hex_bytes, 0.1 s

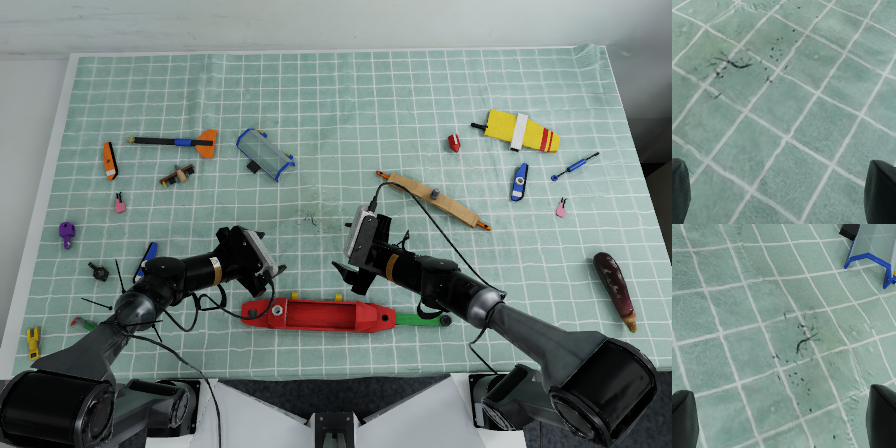R 19 802 264, -63 62 47, 33 -34 88, 70. L -128 838 257, 62 68 40, 55 -1 -83, 73. Camera 928, 0 93 36, 100 0 0

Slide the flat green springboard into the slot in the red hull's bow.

7F879281585B80D8014FA7C27A07E58437EB7C448F
